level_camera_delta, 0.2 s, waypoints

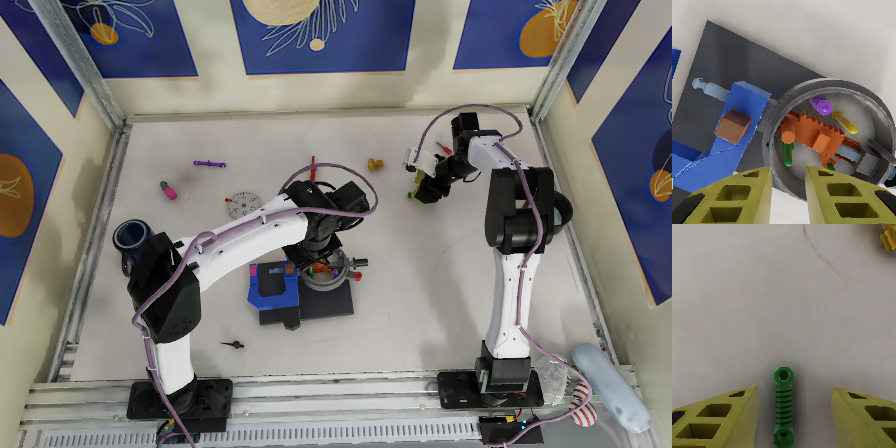R 191 943 658, -53 83 15, 24 -2 97, 36. L -66 841 418, -14 97 19, 84 1 55, 16. Camera 977, -1 86 51, 100 1 0

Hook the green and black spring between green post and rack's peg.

R494512496500500501501 L500500500500500500501
